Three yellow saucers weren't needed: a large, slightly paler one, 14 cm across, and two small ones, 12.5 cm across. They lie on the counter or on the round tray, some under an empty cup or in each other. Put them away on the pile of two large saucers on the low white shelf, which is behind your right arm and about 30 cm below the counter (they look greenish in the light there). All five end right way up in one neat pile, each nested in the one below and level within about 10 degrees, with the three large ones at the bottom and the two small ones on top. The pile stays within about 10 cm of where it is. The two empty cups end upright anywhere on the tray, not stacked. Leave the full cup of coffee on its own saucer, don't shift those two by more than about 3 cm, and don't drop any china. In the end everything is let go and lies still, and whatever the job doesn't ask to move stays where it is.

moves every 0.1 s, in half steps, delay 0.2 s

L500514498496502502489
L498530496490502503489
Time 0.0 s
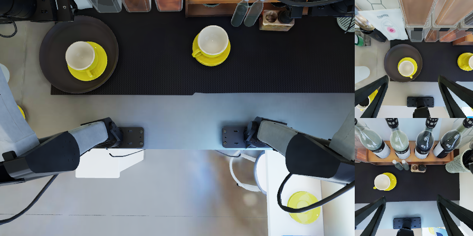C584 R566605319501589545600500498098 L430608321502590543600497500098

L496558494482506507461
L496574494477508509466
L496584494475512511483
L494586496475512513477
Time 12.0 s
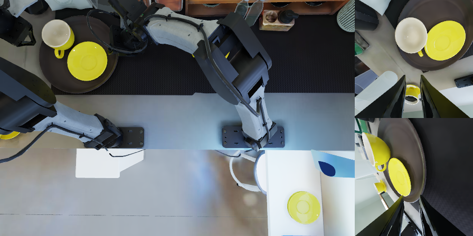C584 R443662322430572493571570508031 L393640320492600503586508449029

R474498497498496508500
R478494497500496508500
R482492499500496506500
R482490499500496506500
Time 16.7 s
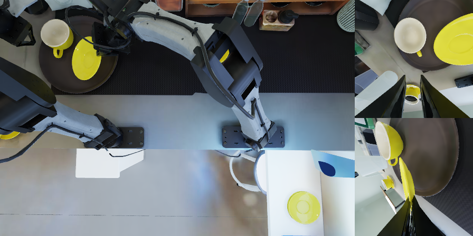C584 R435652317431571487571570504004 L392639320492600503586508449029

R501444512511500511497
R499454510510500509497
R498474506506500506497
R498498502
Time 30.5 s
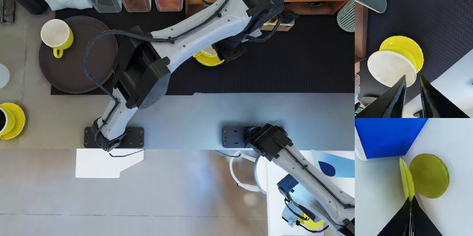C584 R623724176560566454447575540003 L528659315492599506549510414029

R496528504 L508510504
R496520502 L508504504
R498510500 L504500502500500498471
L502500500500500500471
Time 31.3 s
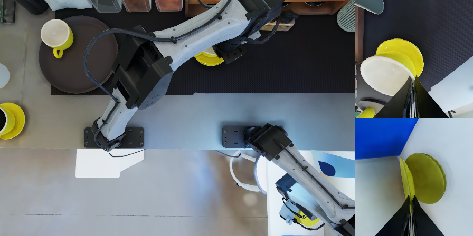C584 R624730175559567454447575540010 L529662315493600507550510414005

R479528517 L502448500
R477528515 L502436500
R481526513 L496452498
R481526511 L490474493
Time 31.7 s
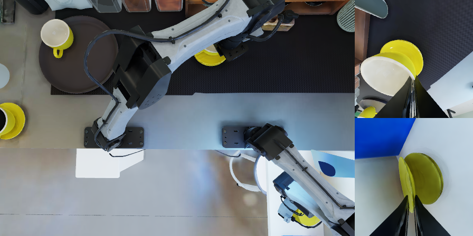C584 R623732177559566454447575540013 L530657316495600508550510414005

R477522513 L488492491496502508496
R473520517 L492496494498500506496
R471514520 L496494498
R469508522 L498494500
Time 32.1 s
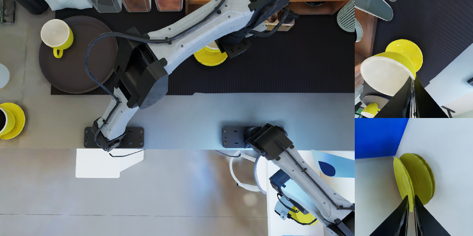C584 R621735178559566453448575540013 L529653316494600507550509414005

R464498528506498506500 L500494500
R462488530507498510500 L500494500
R471476524507496510500 L500494500
R483466511505496510500 L500496500
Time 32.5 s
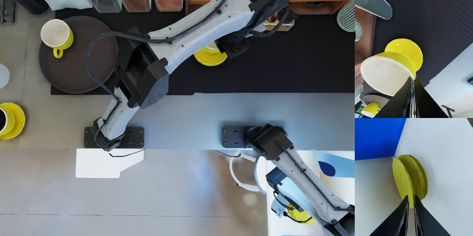C584 R618735180559565453449576540013 L529653316493600507550509414005

R494462500504496508500
R492474504506496508500
R485488513509496511500
R481502517511498513500
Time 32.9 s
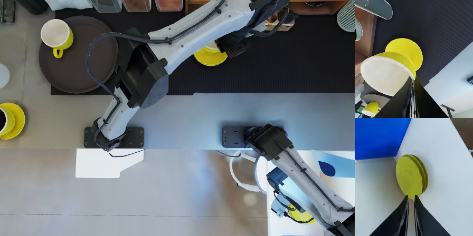C584 R616729181558567453447574541013 L529652315493600507549509414005

R483500515511498513500
R485496511509498511500
R485490513509498511500
R485494513507498510500
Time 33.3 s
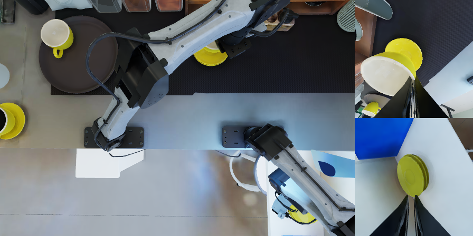C584 R615727182557569455446573542013 L529652315493600507549509414005

R485500513507498510500
R487508511508498508500
R485508511508498508500
R487508509508498508500
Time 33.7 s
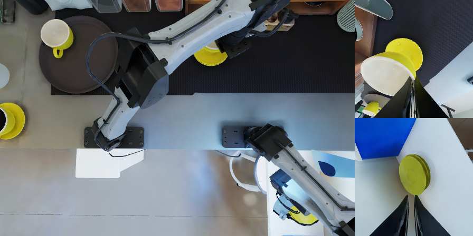C584 R615725182557569455445572543013 L529652315493599507549510414005

R487508511508496508500
R489506509506498506500
R492504508504498504500
R496504506
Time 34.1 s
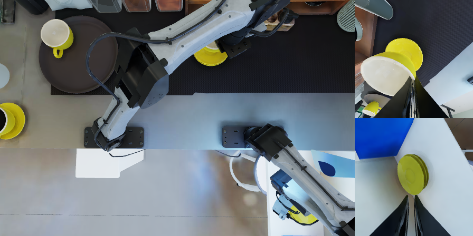C584 R614725182556571456444571543013 L529652315493599507549510414005

hold
hold
hold
hold
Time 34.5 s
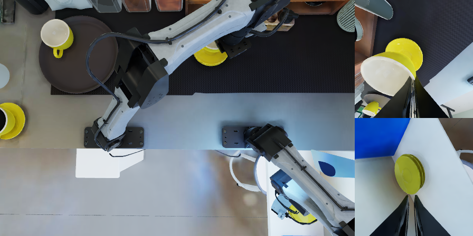C584 R613726183554573458442568544013 L529652315493599507549510414005

R502484500498496502500 L488492501498502498496
R504470502496490504500 L476486501498504496496
R506444504491482510500 L448480503496504494496
R506428508487474513500 L426468502496506492496
R505422516485470515500 L411454509499504490496
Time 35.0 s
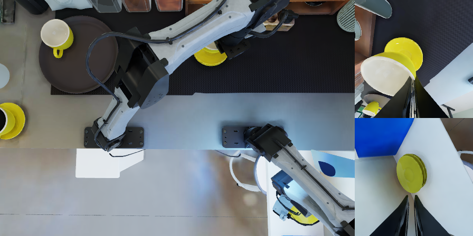C584 R614723183554573458440569542013 L528654315492599506549510413005

R505426524485466517500 L411452513501504488496
R504436534487466519500 L415466507499506490496
R504440540487464519500 L416480501496508492496
R508440544487462519504 L416488497494508494496
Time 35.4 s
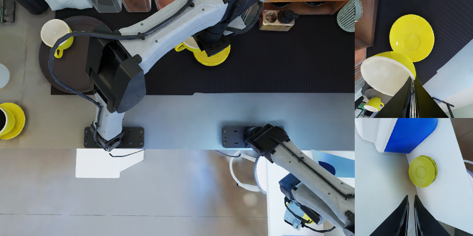C584 R615708183556571458434569528013 L515651316491600504549508413005

R503442546487462519500 L414486497496506492496
R503442552485462519500 L414484497498506492496
R503446556485462519500 L414486495498506492496
R501452562485460519500 L416488495500506492496
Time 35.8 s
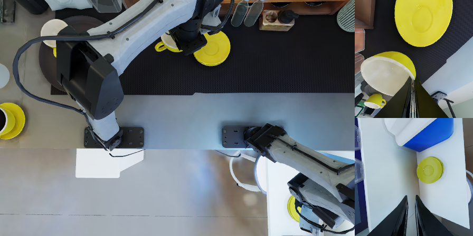C584 R618692187560569460426567506016 L499651316490600501549505413005

R501452562483462517500 L416492493500506492496
R498456566483460517500 L414494493500508492496
R498458570483460517500 L414494493500508492496
R498460572481460517505 L416496493502508492496
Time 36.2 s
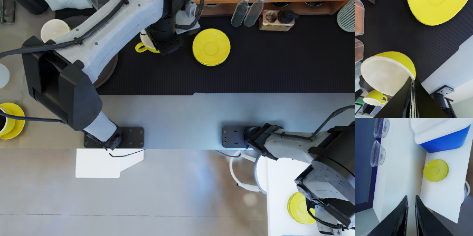C584 R620679195564566462424563483017 L484650316491600499550504413005

R496464578481460517505 L418498491502508492496
R494468580479460517500 L418498491504508494496
R490472580479460517500 L416500491504508494496
R487478581477460517500 L416500491504508494496
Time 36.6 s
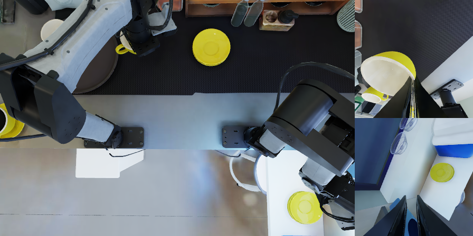C584 R622667205571563467430557458021 L469651315491600499551504414005

R485480581477460517500 L416502491506508494496
R483486583477460517500 L418504491506508494496
R481488581475460515500 L418506489508508496496
R481490581475458515505 L420510490508508496496
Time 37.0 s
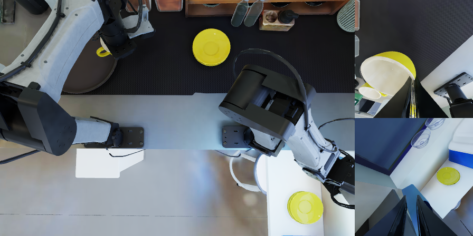C584 R623659217576559473440550438021 L456651314491600499552504415005

R481492581473458513505 L420512490510510497496
R479496581473458513500 L428522492512510495496
R480494579473458511500 L436530492512512493496
R478494573473458511500 L464536498512514493496
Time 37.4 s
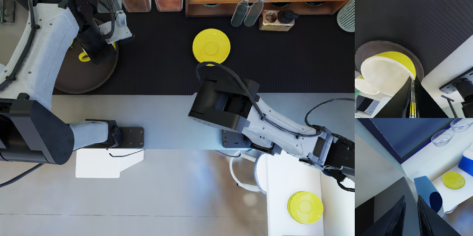C584 R621653233581557486459537416025 L440653311491600500554505416005

R478490571471458508500 L486538505512514493496
R476490567474460507500 L503536512512512493496
R478480563474460501500 L507532514512508493496
R479478557474464499500 L509526515512506493496
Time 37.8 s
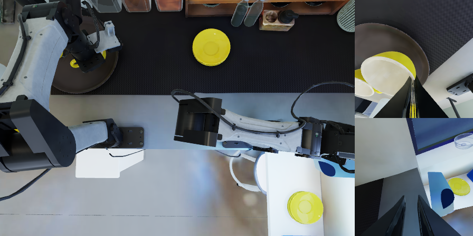C584 R617652247582558499482524405025 L432660309491600501552505415005

R479478557476464497500 L509524511510506493496
R479476557476462497505 L510520509508504492496
R479476551476464495505 L508516506506504492496
R477474551478464493500 L508512506506504492496
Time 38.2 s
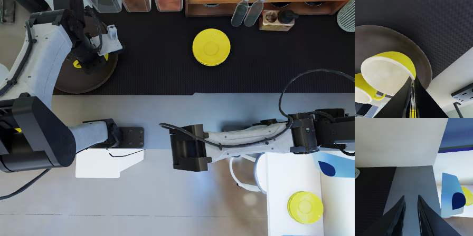C584 R613652258581558511504514401025 L432663310491600503550507414005

R475474551478464491500 L508510504504504492496
R471474550478462491500 L508510502504504492526
R471474550479460489500 L508508500504502492526
R469474550479460489500 L508504500502502492518
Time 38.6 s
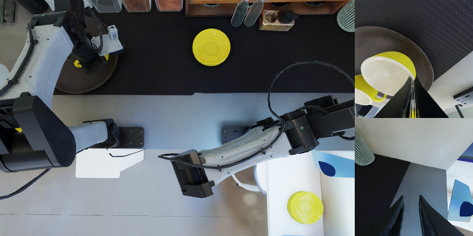C584 R607651270577558526530501405030 L432664311491600505550509414008

R467474550481458487500 L508502494500502492500
R465472550481458487500 L508476492500502494500
R465472548483458485500 L508450492500502494500
R463470548483458483500 L508422494500502494500
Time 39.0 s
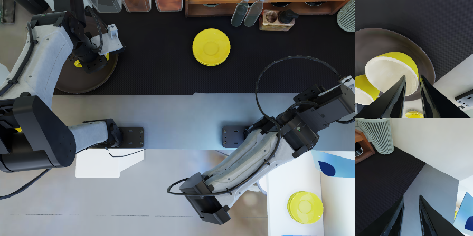C584 R601650278572559538552491415030 L432664311492599506549510414030

R461472546483460483500 L508408492500502494500
R459474546483460483500 L510412470496502494518
R462474544485460483500 L513422451492502494518
R462476542485462483500 L516426435490502491532
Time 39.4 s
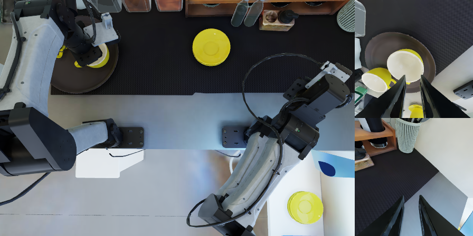C584 R591649288562559552574479436030 L432652314491599510549513414034

R460476542485460483500 L516426429490502493523
R455476546485458481500 L516440437492502494522
R455476546485460481500 L515454445492502494511
R451476545487460479500 L512476459490502493506
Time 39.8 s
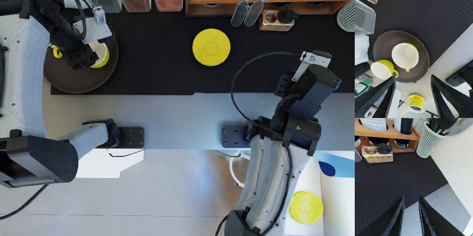C584 R582648295551560562586468460030 L433640309491599511549514414072

R451474547489460479500 L512490473492502494500
R449472547493460480500 L509498480494502494500
R449470549495460480500 L509498486496502494500
R445468551495458478500 L509498488498502494500
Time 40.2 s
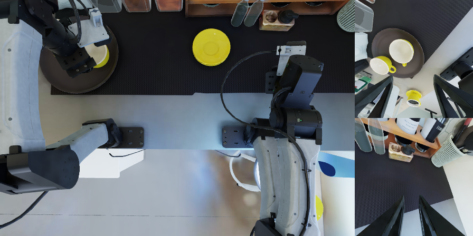C584 R572649300538564567590458488030 L433635304492599508549511414080

R441468551497458478500 L511498491498502494500
R437468551497458478500 L510498493500502494500
R435468550497458478500 L506498496
R433470550499458478500 L504498498
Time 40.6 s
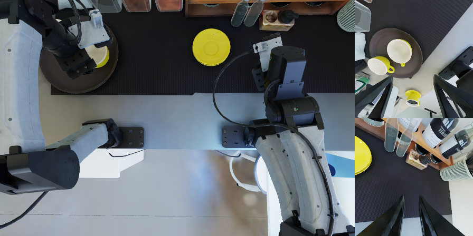C584 R562650305527566570585450515030 L434635303493600507549509414080

R431470550499458476500
R427472548499458476500
R425472548499458476500
R425474548499460476500
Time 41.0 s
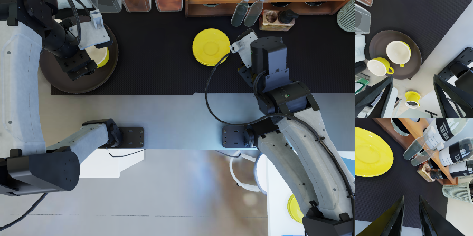C584 R550650309517569570571442540030 L434635303495600507549509413080

R425476546501460476500
R425482544499458476500
R428482542501458476500
R448482535503472482500
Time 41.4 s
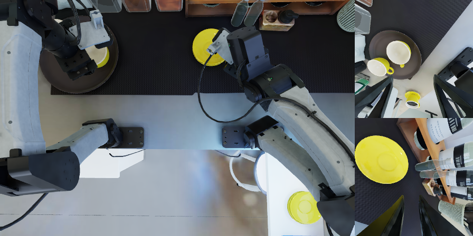C584 R539651313509573568551438559030 L435635303495600507549509413080

R450488529503472484500
R454490528501474484500
R454492528501474484500
R457494526501476484500
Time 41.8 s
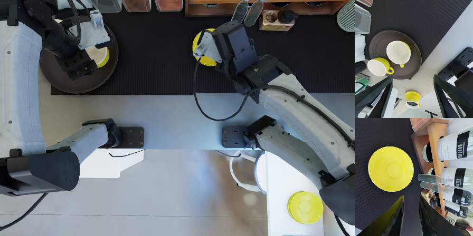C584 R532652316505574567532435569030 L435635303495600507549509413080

R463494522501478486500
R467494520501480488500
R471494520501482488500
R471494518500484492500
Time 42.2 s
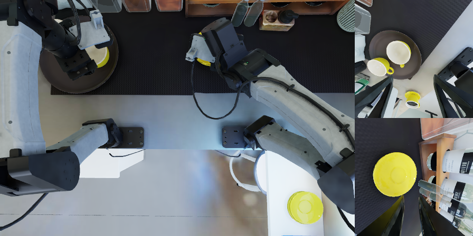C584 R527654317503576565517435574030 L435635303495600507549509413080

R471496516500484492500
R471498516501482490500
R473496515500486492500
R477494515500490496500
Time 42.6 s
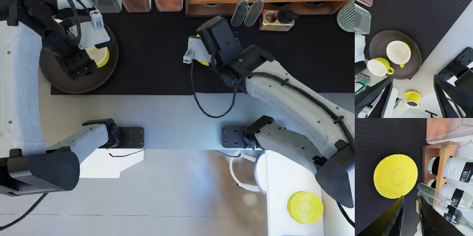C584 R525655318503577564507436576030 L435635303495600507549509413080

R481490513
R483490513
R483492511
R483492511
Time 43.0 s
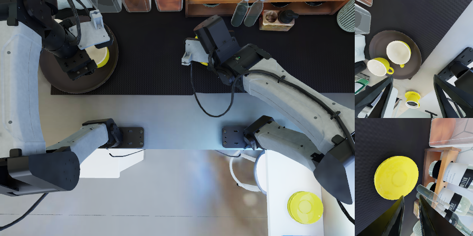C584 R524655318502577564500436577030 L434635303495600507549509413080

R485492509
R492496506
R496498502
hold
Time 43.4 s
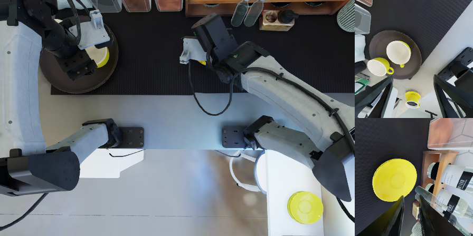C584 R523654320502577564500436577030 L434635303495600507549509413080

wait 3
R499504514
R500508528
R501516554502502502488
R502520574502500500488
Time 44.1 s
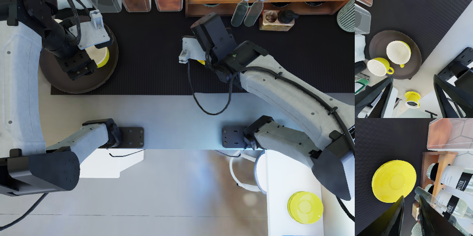C584 R522655320501577564500436577030 L434635303495600507549509413080

R499522586504498500485
R495520590504496500491
R495518588506494500486
R495518586506494500490
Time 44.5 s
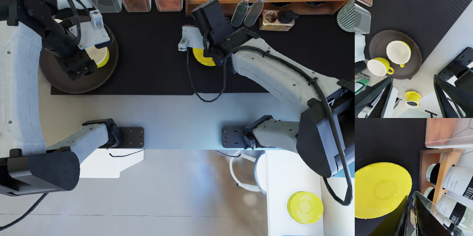C584 R522660331503578563502437578012 L434635303495600507549509413080

R499524560504494500500
R500530538504494500500
R501534514
R502540504
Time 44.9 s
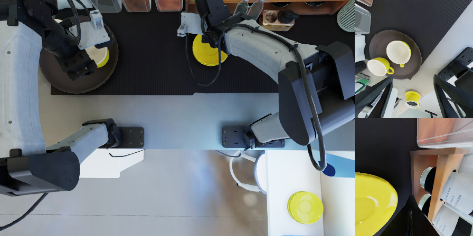C584 R522664343502577564503436577000 L434635303495600507549509413080

R508544494
R511544491
R509530484
R509522480
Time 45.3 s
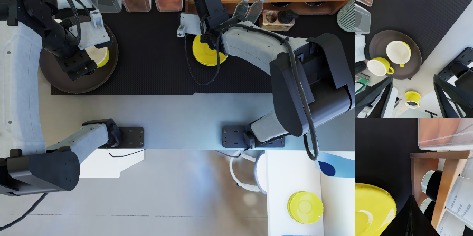C584 R521668344500576565502435576000 L434635303495600507549509413080

R510518472
R512516469
R508510466
R506502466
